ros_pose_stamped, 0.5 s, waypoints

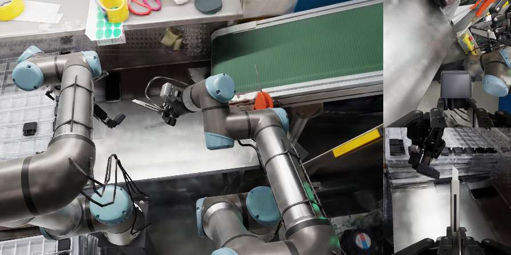R 301 88 271, 29 57 -77, 96 -19 21, 12. L 257 260 258, -35 -68 -65, -53 -43 73, 36. Camera -324 -17 1190, 52 1 -85, 1 -100 0
right_pose: {position: {x: 0.3005, y: 0.0882, z: 0.2706}, orientation: {x: -0.705, y: -0.622, z: -0.317, w: 0.128}}
right_gripper: {position: 0.0124}
left_pose: {position: {x: 0.2573, y: 0.2601, z: 0.2576}, orientation: {x: 0.844, y: -0.333, z: -0.039, w: 0.419}}
left_gripper: {position: 0.0364}

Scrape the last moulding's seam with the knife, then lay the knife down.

right_pose: {position: {x: 0.3035, y: 0.0853, z: 0.2763}, orientation: {x: -0.705, y: -0.621, z: -0.318, w: 0.128}}
right_gripper: {position: 0.0000}
left_pose: {position: {x: 0.2567, y: 0.2600, z: 0.2575}, orientation: {x: 0.841, y: -0.338, z: -0.037, w: 0.420}}
left_gripper: {position: 0.0003}
